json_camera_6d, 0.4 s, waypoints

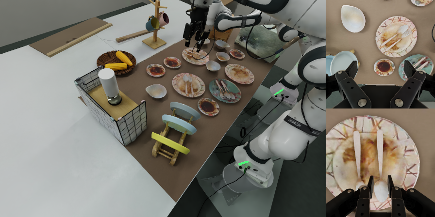R 292 -483 1206, -12 58 81, 50 -67 55, 30. L 142 -321 723, -7 63 77, 65 -56 52, 88. Camera 723, 11 -58 -81
{"right": {"position": [0.292, -0.483, 1.206], "rotation": [-0.861, -0.464, 0.208, 0.495, -0.670, 0.552], "gripper": 0.030}, "left": {"position": [0.142, -0.321, 0.723], "rotation": [-0.760, -0.534, 0.371, 0.646, -0.562, 0.516], "gripper": 0.088}}

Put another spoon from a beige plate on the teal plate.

{"right": {"position": [0.288, -0.479, 1.214], "rotation": [-0.857, -0.469, 0.215, 0.503, -0.668, 0.548], "gripper": 0.030}, "left": {"position": [0.142, -0.321, 0.723], "rotation": [-0.760, -0.534, 0.371, 0.646, -0.562, 0.516], "gripper": 0.088}}
